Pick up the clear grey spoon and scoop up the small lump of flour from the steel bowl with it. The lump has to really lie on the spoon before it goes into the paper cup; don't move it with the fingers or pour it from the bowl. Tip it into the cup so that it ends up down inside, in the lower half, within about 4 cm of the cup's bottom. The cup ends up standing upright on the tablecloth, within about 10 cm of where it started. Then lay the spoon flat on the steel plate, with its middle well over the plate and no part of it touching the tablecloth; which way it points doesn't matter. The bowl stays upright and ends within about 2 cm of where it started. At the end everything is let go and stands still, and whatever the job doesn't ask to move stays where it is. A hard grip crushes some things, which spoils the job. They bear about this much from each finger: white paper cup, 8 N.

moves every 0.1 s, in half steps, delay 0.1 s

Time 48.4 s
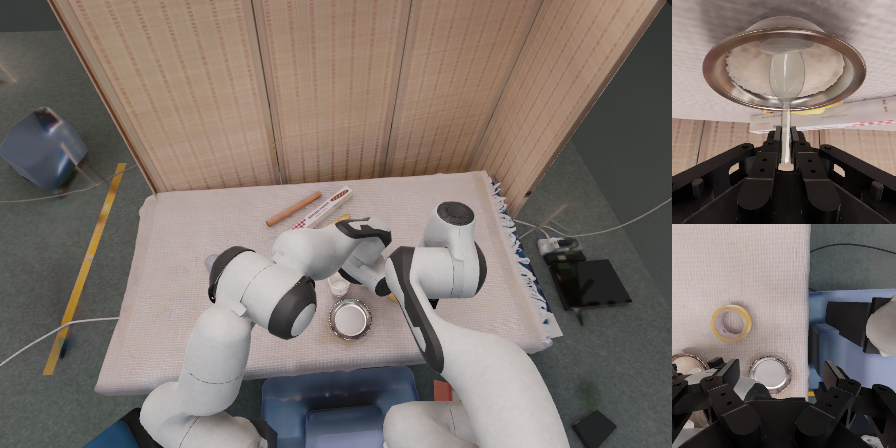C556 R556734352500600498503498400085e557648235 L514787426474553581405500470008e467670323

L509502488
L509502490
L509504490
L507504491
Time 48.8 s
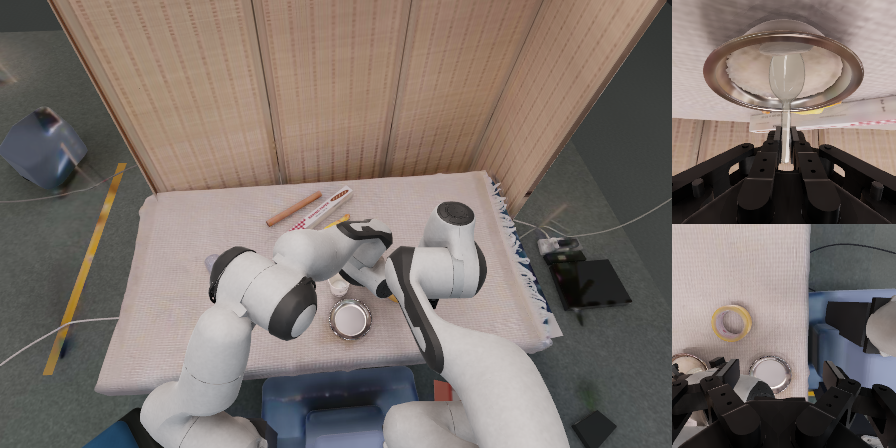C556 R556734352500600498503498400085e557648235 L514787425474553581405499470008e467670323

L507506491
L509506490
L509506490
L509506490
L507506491
L508506493
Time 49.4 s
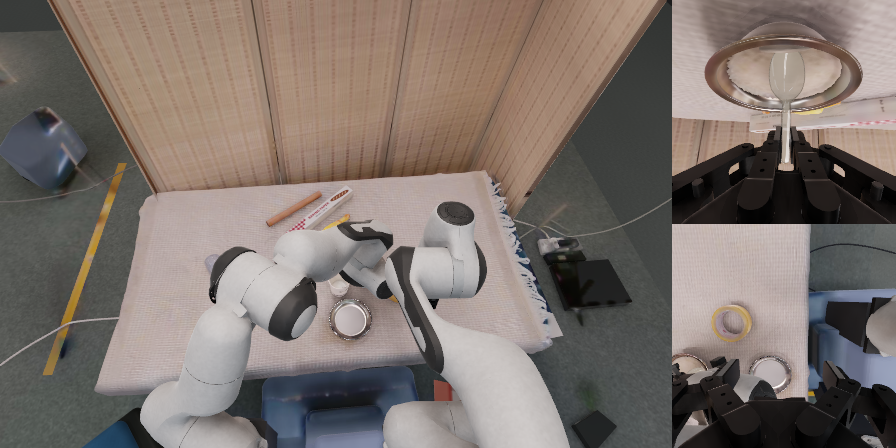C556 R556734352500600498503498400085e557648235 L514787425474552581405499469008e467670322

L506506494
L505506496
L504504499
L502504499
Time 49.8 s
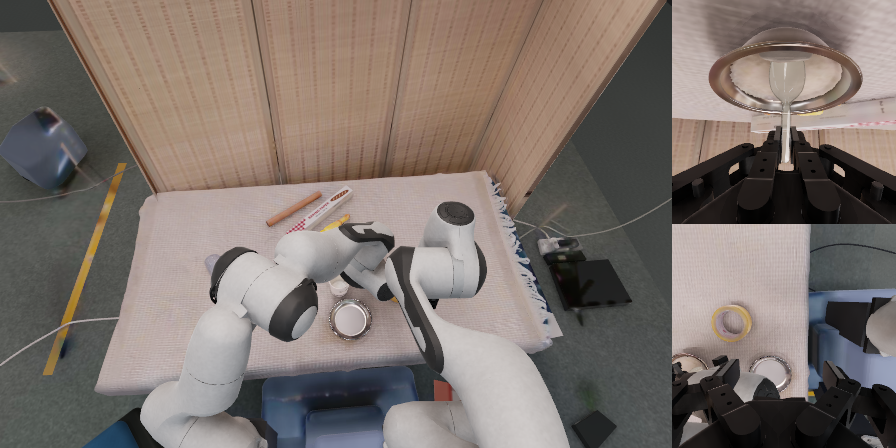C556 R556734352500600498503498400085e557648235 L515787424474552581405500470008e467670322

L501504502
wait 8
L501500502
L501496502
L501496502
L500494500497500499493
L501494502495500498493
L501494502490500497493
L502494499490500495493
L502496499488500496493
L502496499488500496493
L504494499489500498493
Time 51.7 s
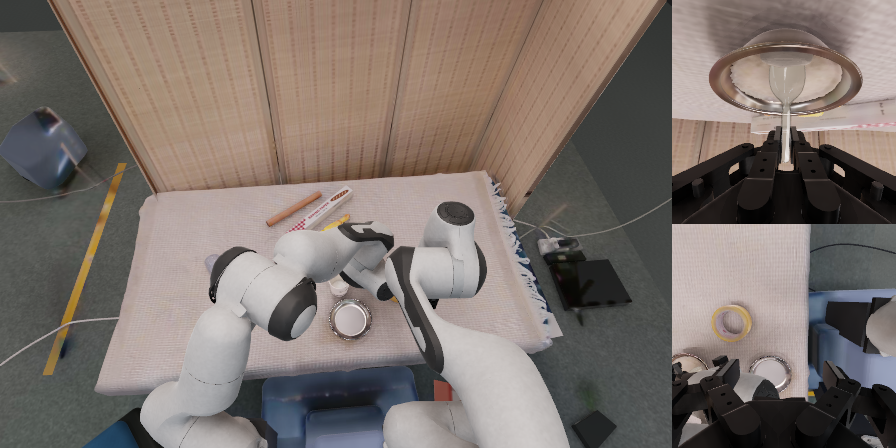C556 R556734352500600498503498400085e557648235 L515787424474553581405500470008e467670322

L504494499489500498493
L504494499489500500493
L502492499491500499493
L500490500
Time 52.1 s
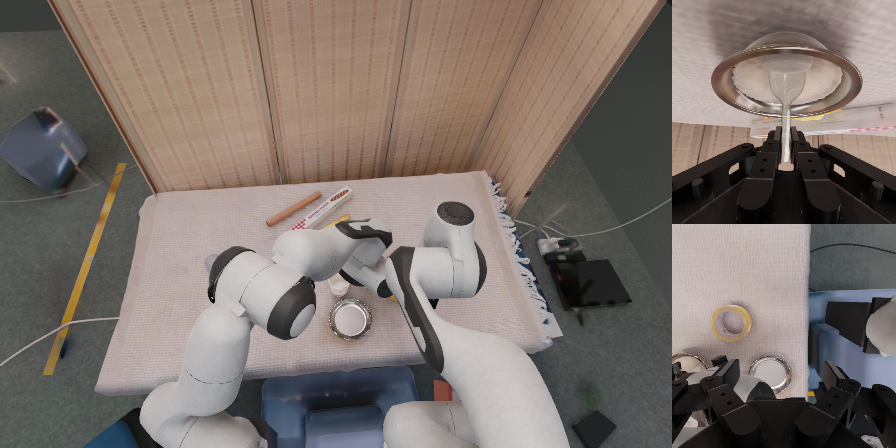C556 R556734352500600498503498400085e557648235 L515788424475556579405500469008e466670323

L501488502
L501488502
L499490503
L498492501
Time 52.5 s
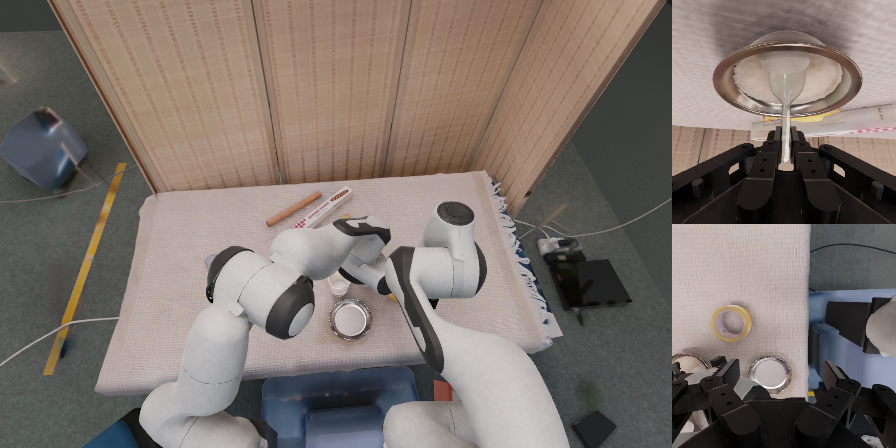C556 R556734352500600498503498400085e557648235 L515787423475558577405500469008e466670323

L496496501
L496498501
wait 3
L497500499
L500502500
L500504500
L500506500
L500506500
L502508499
L502510499498500501493
L502512499
L502512499
L502512499
L502512499
L502512499
L502512499
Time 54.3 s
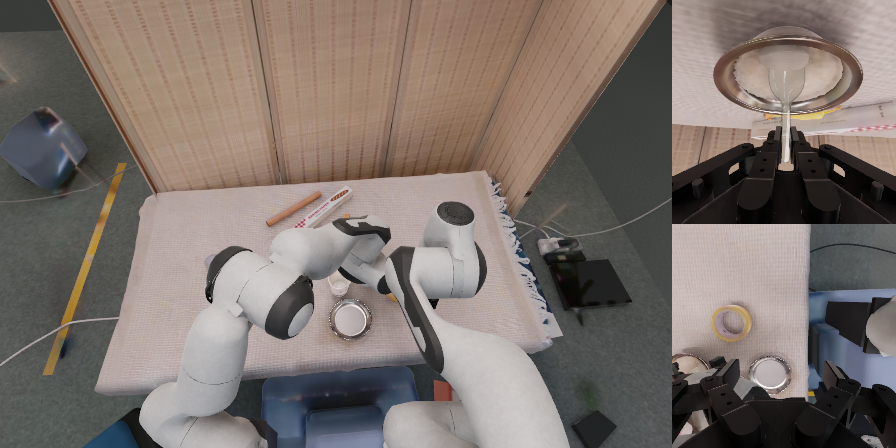C556 R556734352500600498503498400085e557648235 L515787424475558578405500469008e465669323

L503510501
L503506501
L503502503
L504500505
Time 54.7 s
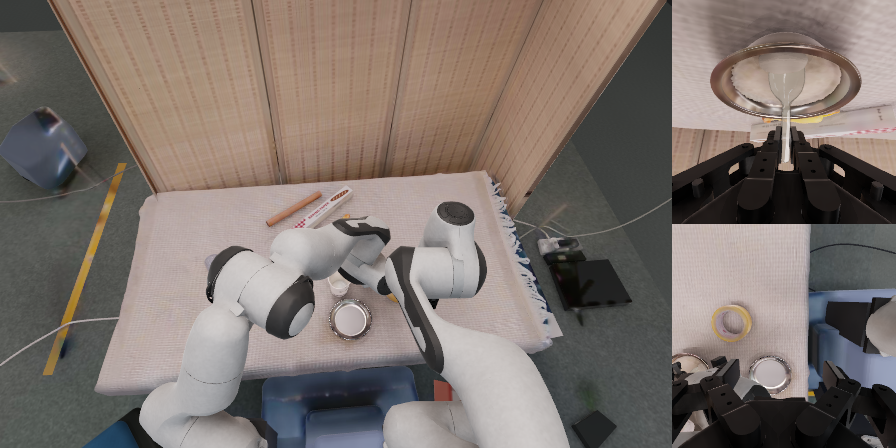C556 R556734352500600498503498400085e557648235 L515788423475558577405499469008e466670323

L504500505
L504500505
L503500503
hold
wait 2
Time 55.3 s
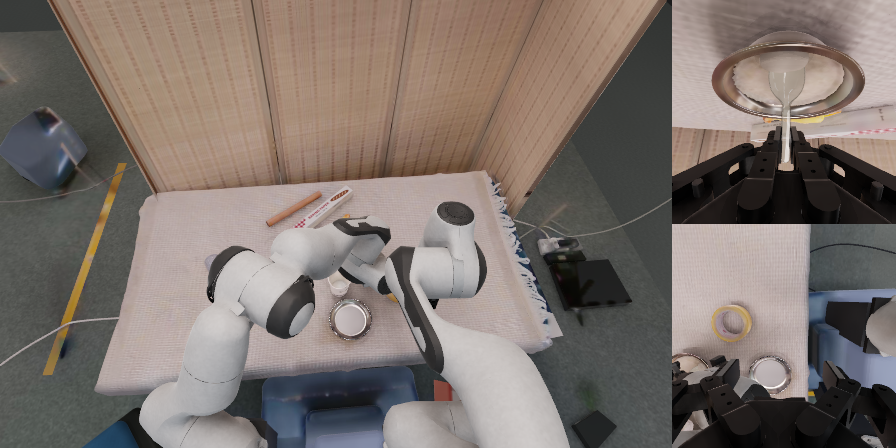C556 R556734352500600498503498400085e557648235 L516788424475558577405499469008e466670323

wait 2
L501498497
hold
L502498499497500499493
L500500500495500498493
L499500503492500496493
L498502505490500495493
L496502506488500496493
L494504506486500496493
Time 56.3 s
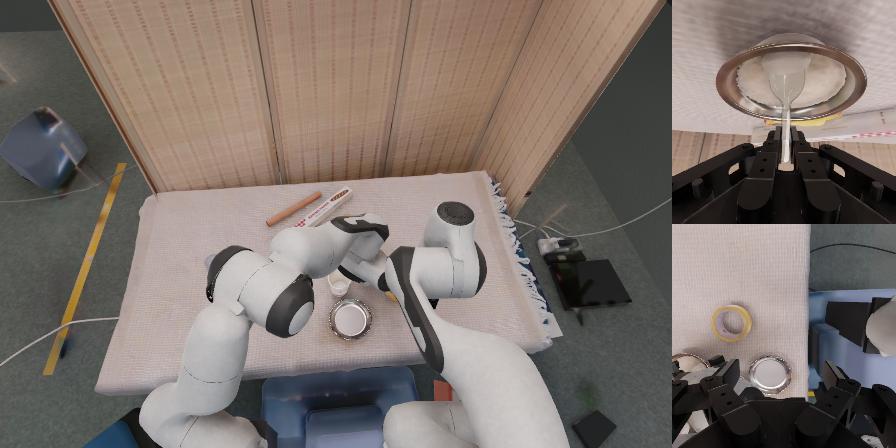C556 R556734352500600498503498400085e557648235 L516789424476562575405500469008e465670324

L496506506486500496493
L496506506485502495493
L498508505485502495493
L498510505485500495493
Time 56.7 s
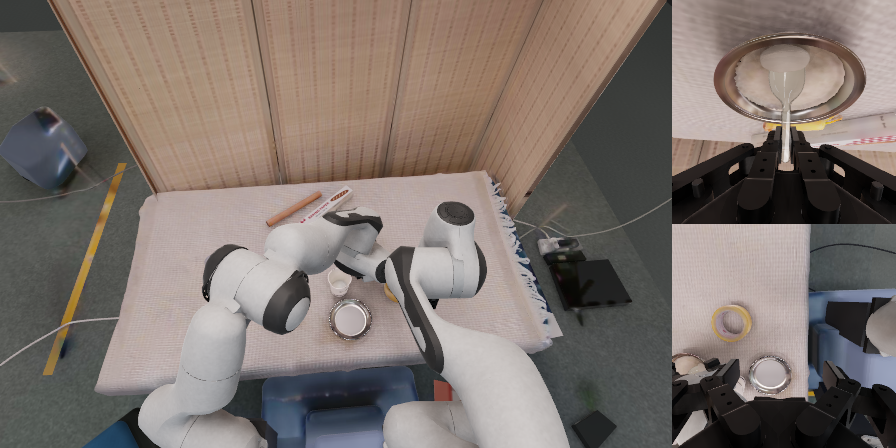C556 R556734352500600498503498400085e557648235 L515789425477567570405499469008e463670325

L498512505485500495493
L499514504485500495493
L499516504485500495493
L499516504483500495493
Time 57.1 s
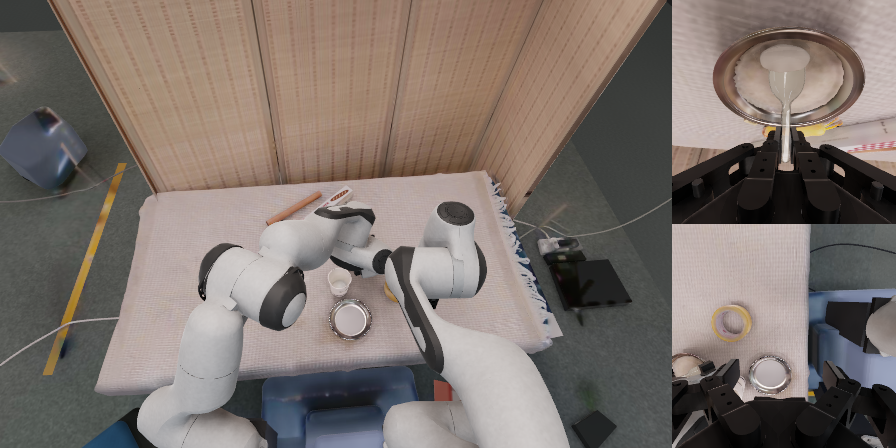C556 R556734352500600498503498400085e557648235 L515790425479573565405500469008e461670326

L499516504483500495493
L501516502485502495493
L501516502487502494493
L502514499488500496493
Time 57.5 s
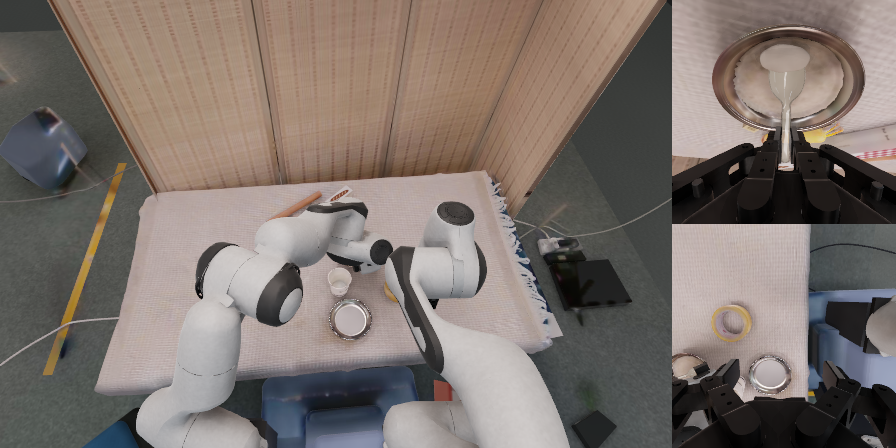C556 R556734352500600498503498400085e557648235 L515791426480578560405500469008e459671328

L501514497490500497493
L503512497493500498493
L503510497
L501508497
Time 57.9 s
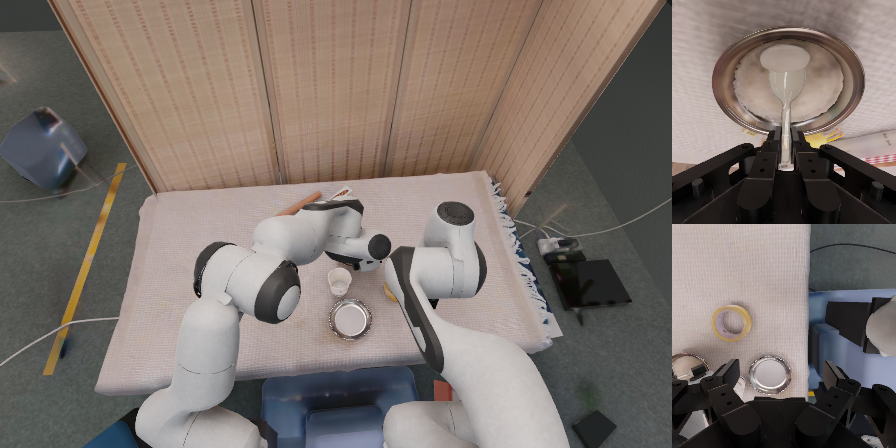C556 R556734352500600498503498400085e557648235 L515792426481580556405500469008e458672329

L502508499
L500506500
L500506500
L500504500
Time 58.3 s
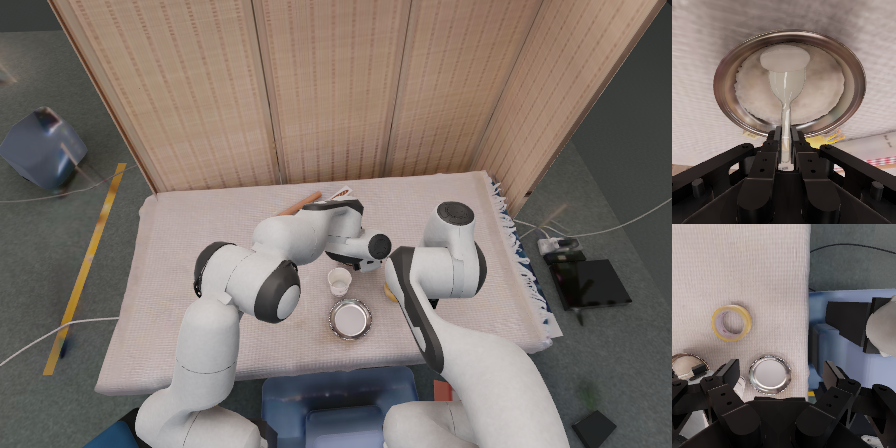C556 R556734352500600498503498400085e557648235 L515793426481581556405500469008e458672329

hold
hold
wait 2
L498498505497500499493
L494498513495500498493
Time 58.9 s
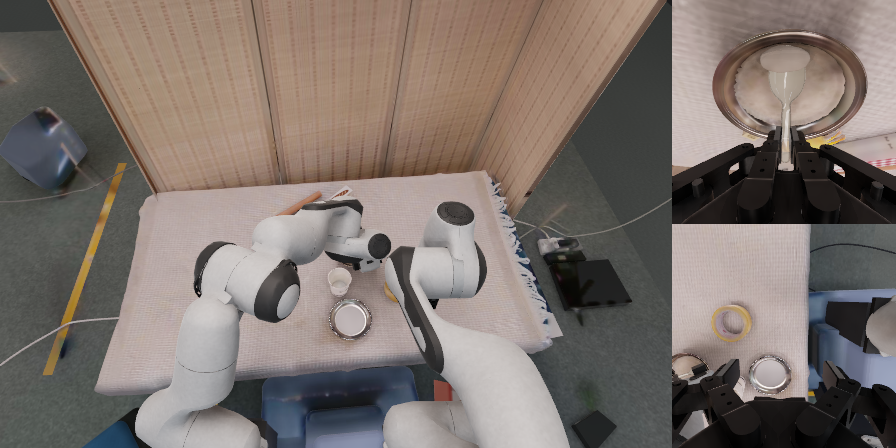C556 R556734352500600498503498400085e557648235 L515793426482581555405500469008e458673329

L493496517490500497493
L492496520488500496493
L495496517483502493493
L496494514481502494493
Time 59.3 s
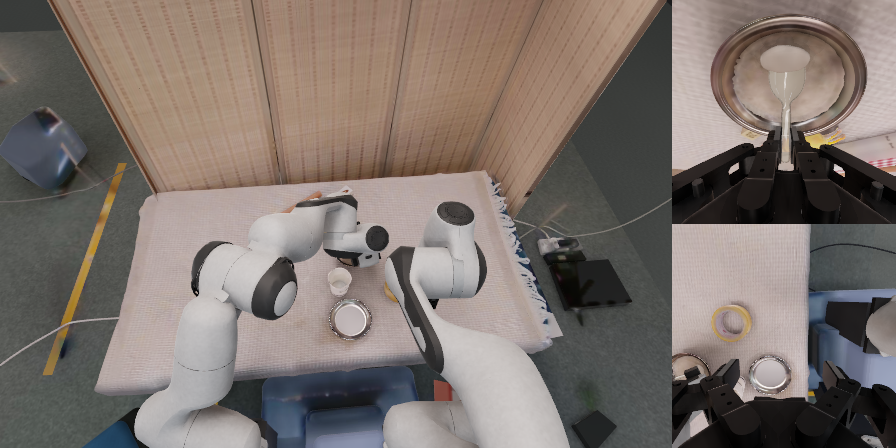C556 R556734352500600498503498400085e557648235 L514792428483584551405500469008e456673331

L500488506478502493493
L502482499478500493493
L503470490479504495493
L503460484480506497493
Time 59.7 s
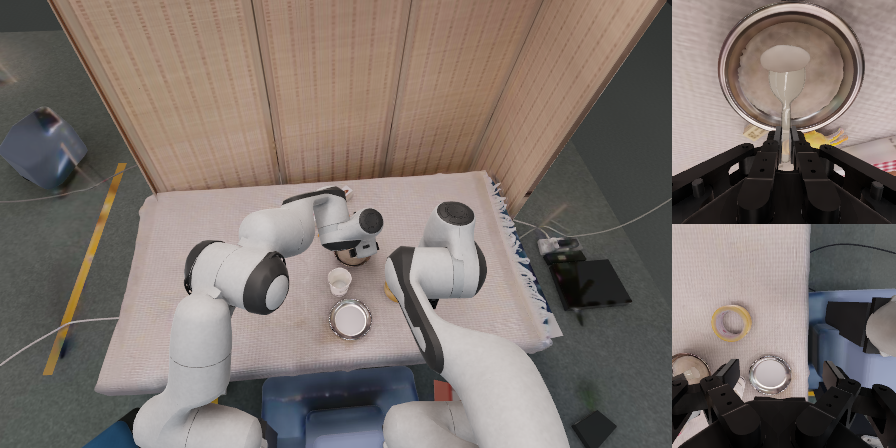C556 R556734352500600498503498400085e557648235 L514791429487590543405501470008e452673332

L498450477484514502493
L494440470487520505493
L483440457492530507493
L473444442496534508493
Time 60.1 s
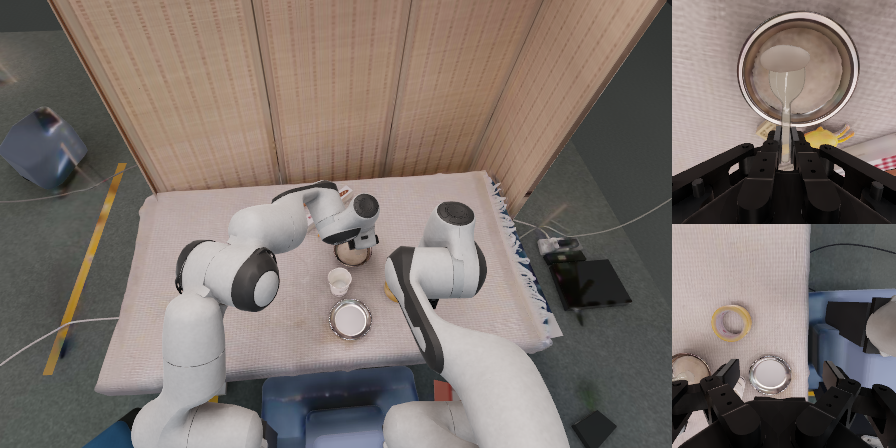C556 R556734352500600498503498400085e557648235 L517784429496594535403504478008e447672332

L461460427499536509493
L457474422503532508493
L456486424503528508493
L461492438503520508493
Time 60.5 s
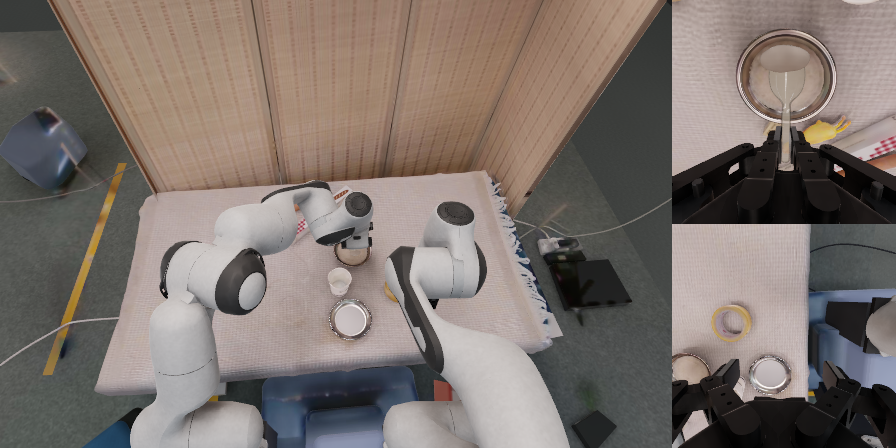C556 R556734352500600498503498400085e557648235 L515778423501594535400503495008e443666328

L464492445505518507493
L468492452506516506493
L471492455508516506493
L470494458508514506493
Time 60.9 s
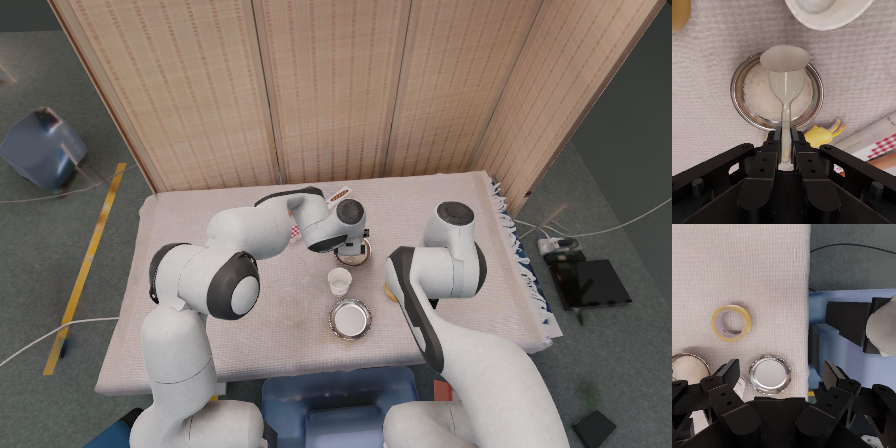C556 R556734352500600498503498400085e557648235 L513778418504593535400503503008e441662325

L471494459509514507493
L473494465506512506493
L472492470511512507493
L471490472513514506493
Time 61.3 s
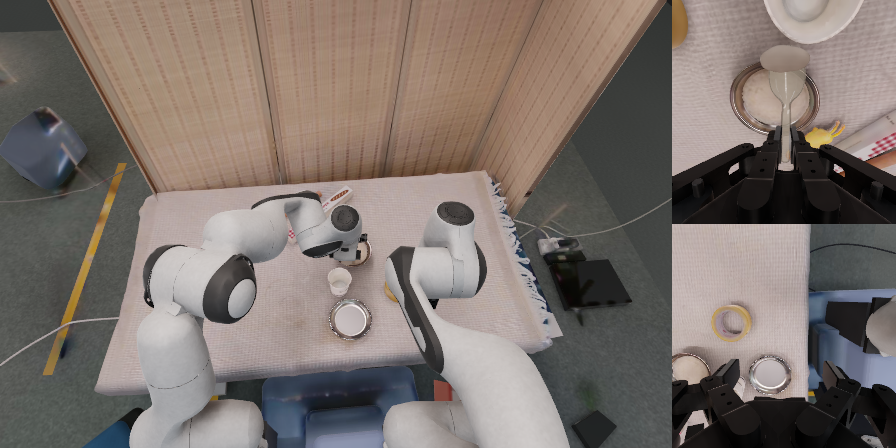C556 R556734352500600498503498400085e557648235 L512778415506593537400503509008e440660322

L472492476513510506493
L473494478508504506493
L476496479506500504493
L479496482506500504493
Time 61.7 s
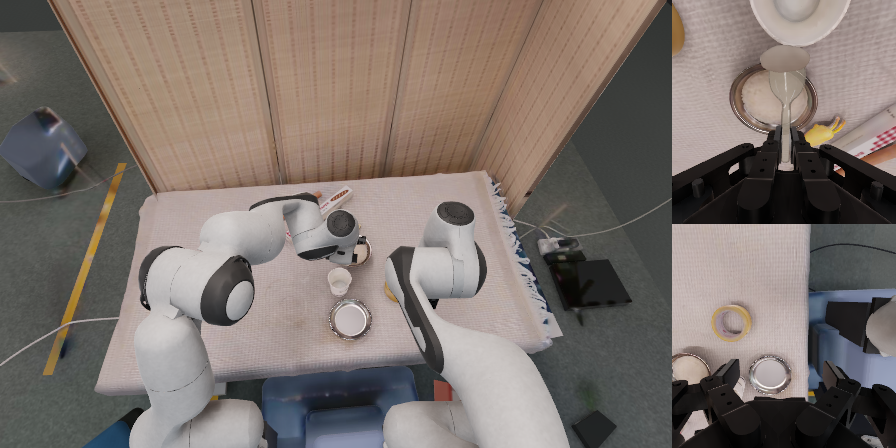C556 R556734352500600498503498400085e557648235 L511777414508591540401502515008e439659321

L479498482506498504493
L477498483504498505493
L482498485504498505493
L488496489
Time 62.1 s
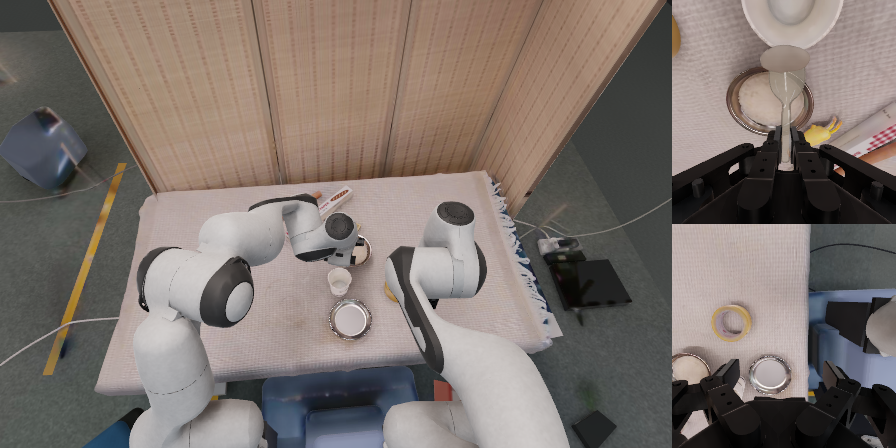C556 R556734352500600498503498400085e557648235 L509777413507591541401501515008e439658320

L495496493
hold
hold
L503502503
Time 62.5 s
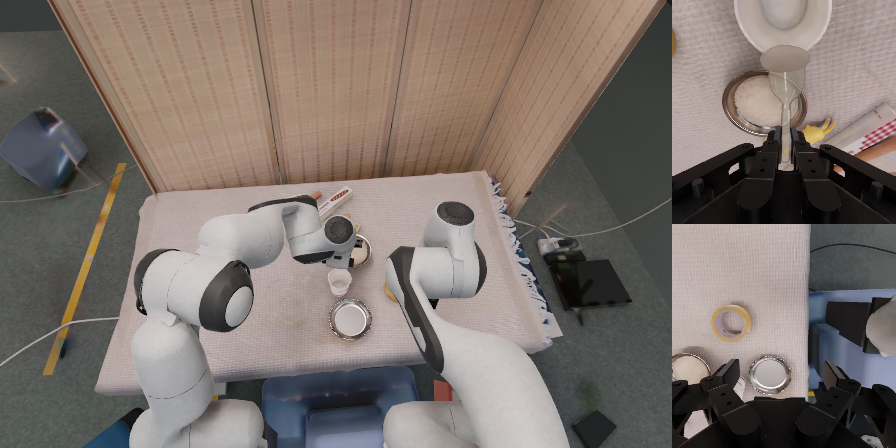C556 R556734352500600498503498400085e557648235 L508776412506590542401499515008e439656318

L503504503
L501504504
L501502504
L503502503
L503502503
L503502503
L503502503
L502504482508500497493
L499506460516500497493
L496506459514500497493
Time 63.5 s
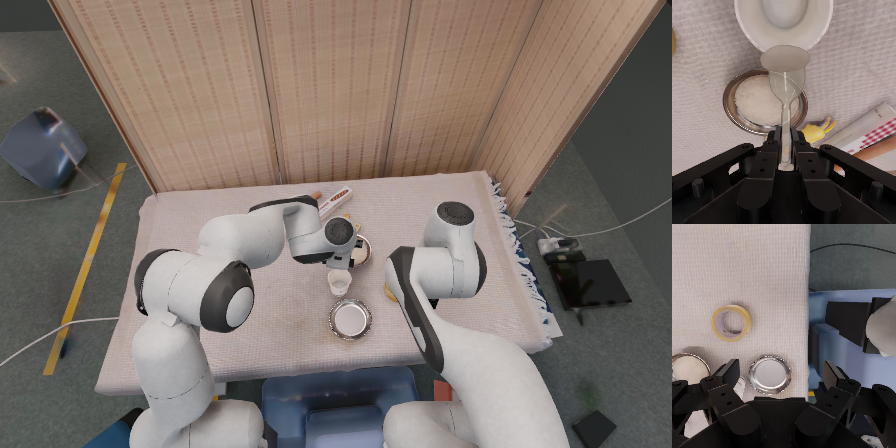C556 R556734352500600498503498400085e557648235 L508776412506590543401499515008e440656318

L493498456520498497493
L488486466530498496493
L488478472538496495493
L489474474542496493493
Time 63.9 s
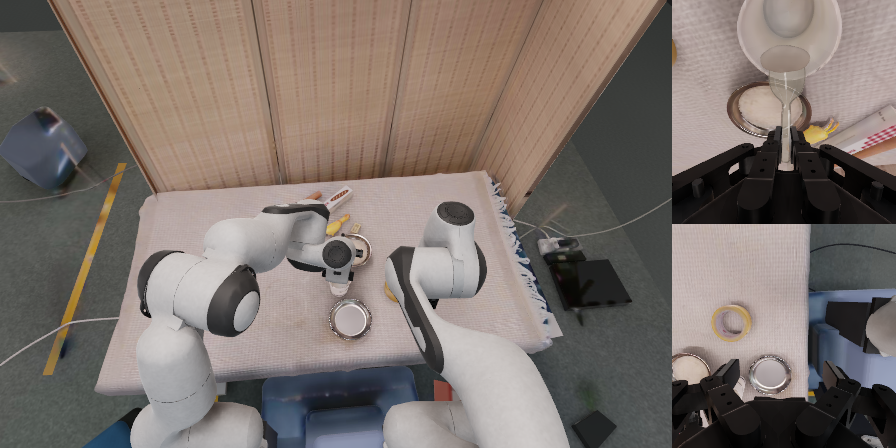C556 R556734352500600498503498400085e557648235 L509779407508583554401500516008e443655315

L491472475546496492493
L489470481549494493493
L488468483550494493493
L491464482550494493493
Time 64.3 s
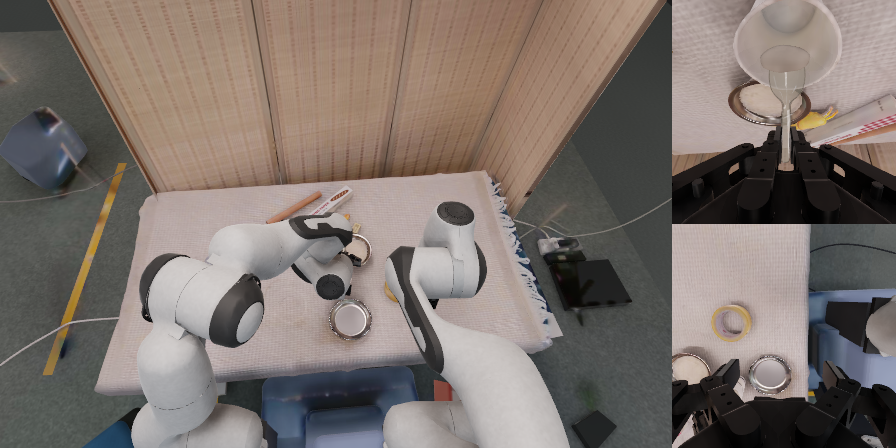C556 R556734352500600498503498400085e557648235 L508778404512570570401500516008e445653311

L493460481550496493493
L493458481550496493493
L493450487549496493493
L492442494545498495493
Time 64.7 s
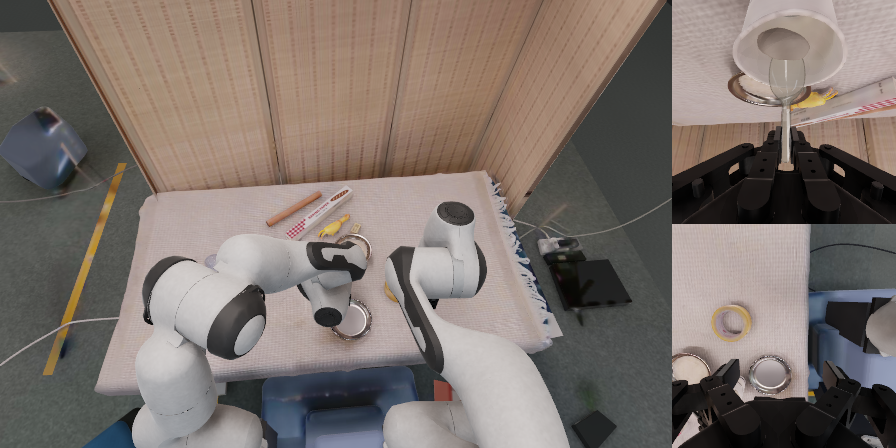C556 R556734352500600498503498400085e557648235 L508776402513552584401500515008e447651308

L492450496532498495493
L491458499522498496493
L491468499514498497493
L493474498510498499493
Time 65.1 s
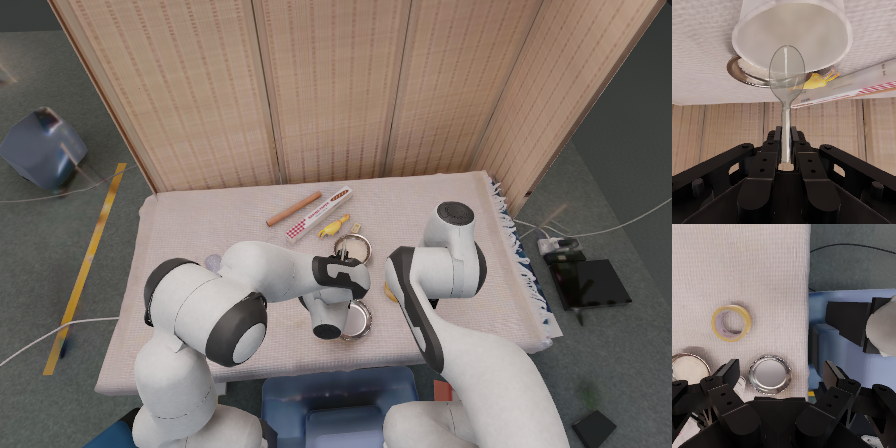C556 R556734352500600498503498400085e557648235 L508772401514541590401500515008e448650306

L493478498510498499493
L493480498509498501493
L494484496506498500493
L496488495
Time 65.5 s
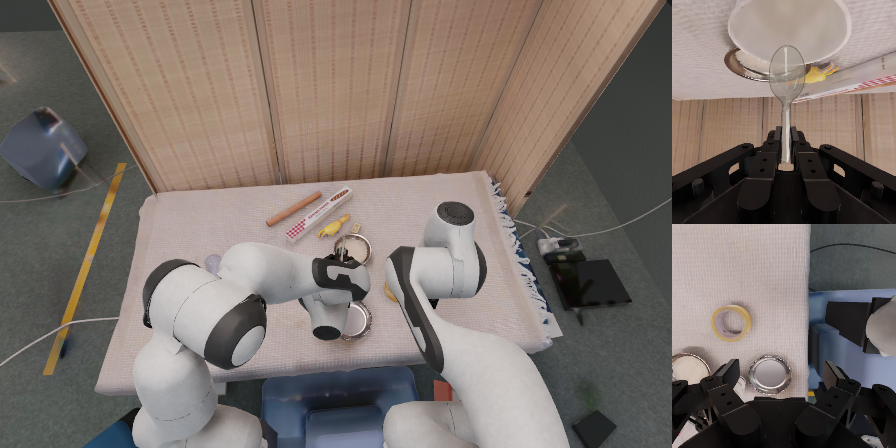C556 R556734352500600498503498400085e557648235 L507770402513538591401500515008e448650305

L497494497
L496498501
L497502503
L497504503
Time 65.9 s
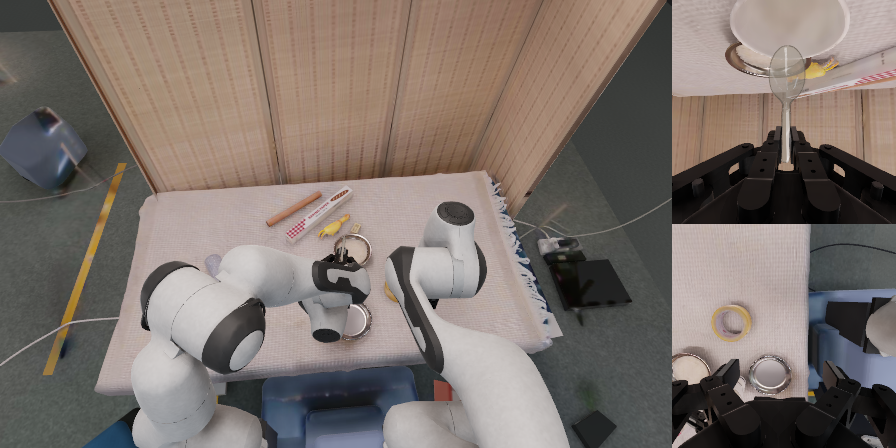C556 R556734352500600498503498400085e557648235 L507768401514537592401500515008e448649303

L499504503
L501504502
L503504501
L503504501
L503504501
L501504502
L501504502
L505486515490500501493
L508470529480500503493
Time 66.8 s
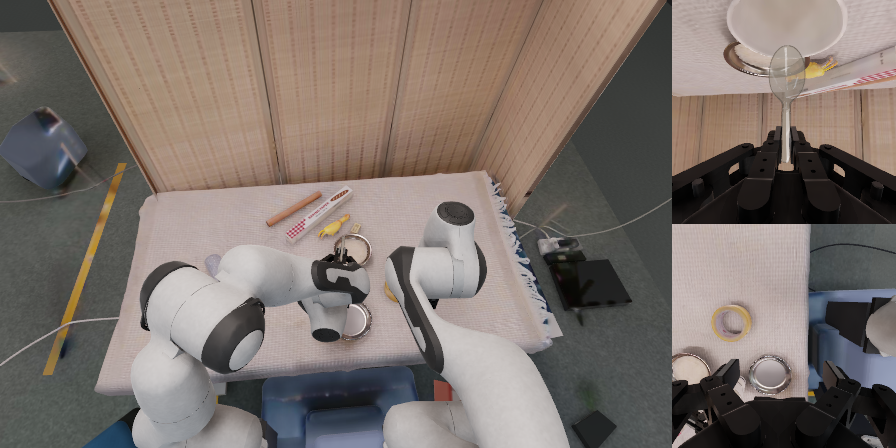C556 R556734352500600498503498400085e557648235 L507768401513537592401500514008e447649303

L515466524464502506493
L517462517455502510493
L518476485448504510493
L521494458446506511493
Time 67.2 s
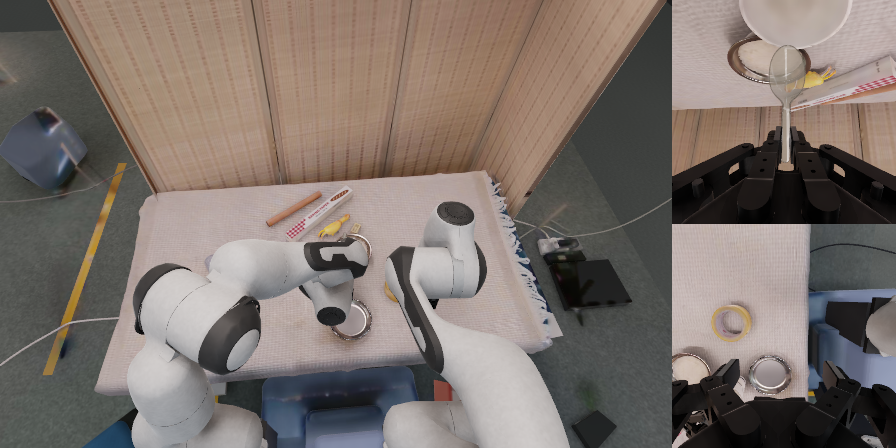C556 R556734352500600498503498400085e557648235 L508766403510553584401501512008e446648302

L521514433448508508493
L522528418450508507493
L514524431462508507493
L509524425464508506493
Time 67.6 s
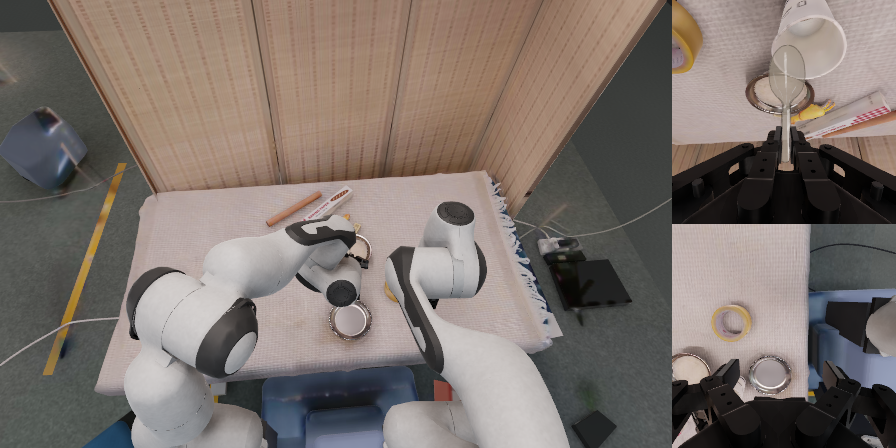C556 R556734352500600498503498400085e557648235 L512768395508574567401501511008e445647301

L510524416464508506493
L512518421468508505493
L513520417470508504493
L510520416472508504493
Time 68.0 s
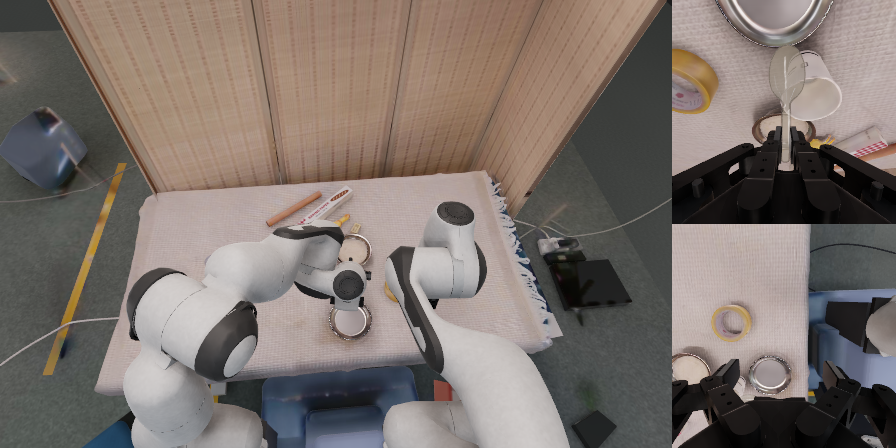C556 R556734352500600498503498400085e557648235 L513774386506584553401500511008e445647300

L509522418473508503493
L506514439482508502493
L501514455490508501493
L499516468494506500493
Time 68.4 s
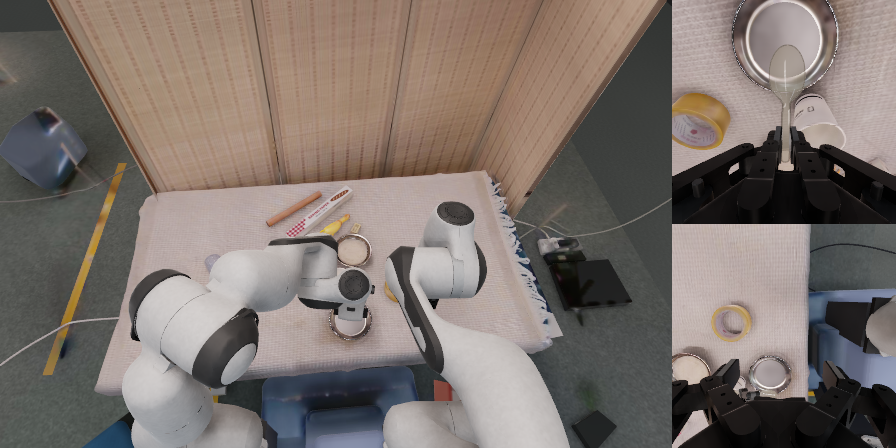C556 R556734352500600498503498400085e557648235 L515779373504592539401500512008e446647298

L500518475494506500493
L503518478494504500493
L506518481495504498493
L509516484495504498493
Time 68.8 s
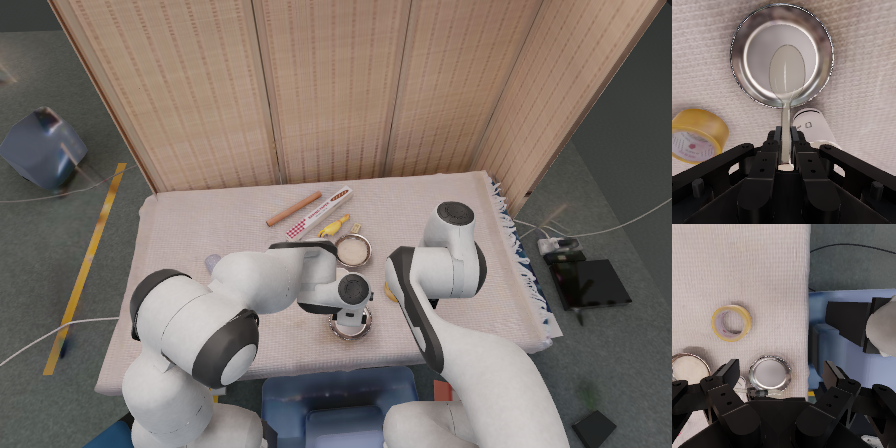C556 R556734352500600498503498400085e557648235 L514782369503593536401499512008e446647298

L511516488495504498493
L513516489497504497493
L514516491
L514514491
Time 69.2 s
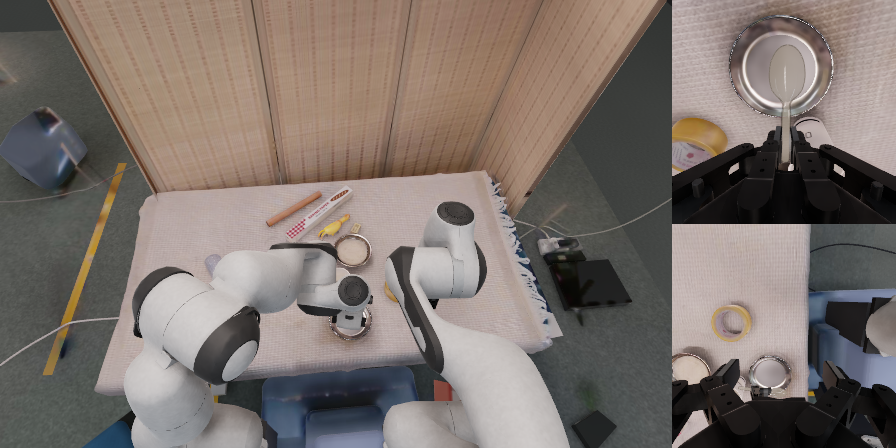C556 R556734352500600498503498400085e557648235 L514785367503594534401499512008e446647300

L513510495
L513504500
L511502502
L510500505
